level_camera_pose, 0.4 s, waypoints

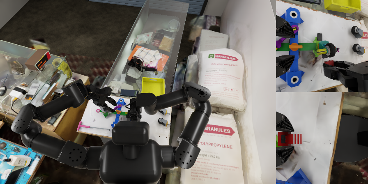R 0 1035 425, -1 100 3, -100 -1 2, 30. L -136 985 514, 57 82 -6, -16 3 -99, 38. Camera 1091, 2 84 55, 100 -3 0
R500759356499600503400499502030 L466746378557582494484503401038

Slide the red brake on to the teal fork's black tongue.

R498758357499600502400499501000 L467748378565575493487502401038
